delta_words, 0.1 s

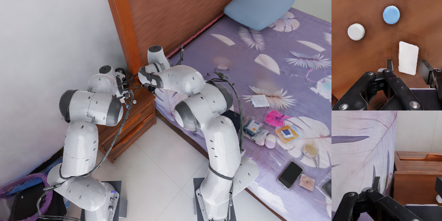R -57 1013 765, 1 100 -1, -68 0 -73, 87. L -321 1112 769, 5 99 14, -96 8 -28, 49. Camera 1135, -1 86 51, 100 1 0

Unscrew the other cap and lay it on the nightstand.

R right 0 tipaway 0 close 1 L left 2 up 59 near 15 tipnear 1 open 8
